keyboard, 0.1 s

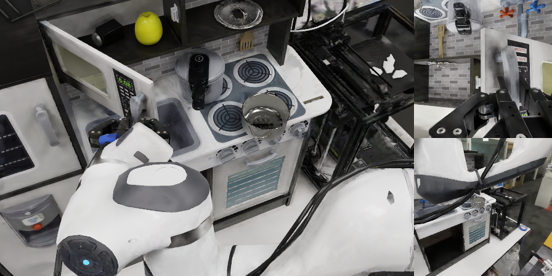R -124 594 494, 1 39 92, -100 0 1, 18. Camera 1399, 0 80 60, 100 0 0

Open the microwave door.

> a3 s2 x18
